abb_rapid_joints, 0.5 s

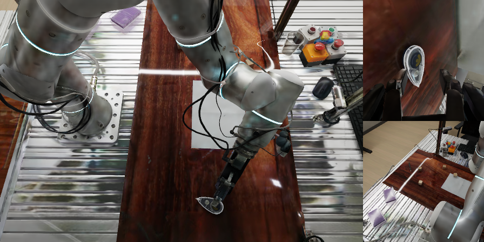R joints -2 -42 0 112 -49 25 64, 464 -308 44, -38 -67 -63, -30 -56 77, 48. Camera 358 -363 827, -1 39 -92, 100 1 -1
MoveAbsJ [-2.1,-42.4,0.1,111.7,-48.7,24.6,64.0], vmax, fine, tool0;
g_MoveTo 48.1;

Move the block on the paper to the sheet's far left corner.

MoveAbsJ [1.4,-35.3,3.3,109.0,-43.4,15.1,60.2], vmax, fine, tool0;
g_MoveTo 56.3;
